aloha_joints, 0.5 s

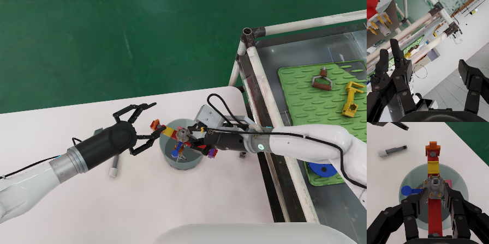R joints 98 -60 -101 53 -42 -38 18, 555 -20 217, 32 64 -70, 90 -45 0, 25. L joints -85 45 114 -58 -42 44 -83, 574 71 293, 61 -75 -27, 70 36 62, 69. Camera 235 -3 1037, 40 1 -92, 2 -100 0
[-1.477, 0.793, 1.987, -1.005, -0.736, 0.774, -1.450, 0.72, 1.712, -1.041, -1.764, 0.924, -0.728, -0.657, 0.320, 0.26]

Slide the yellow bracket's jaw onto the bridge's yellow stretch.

[-1.477, 0.793, 1.987, -1.005, -0.736, 0.774, -1.450, 0.73, 1.761, -0.896, -1.780, 1.083, -0.734, -0.617, 0.372, 0.61]
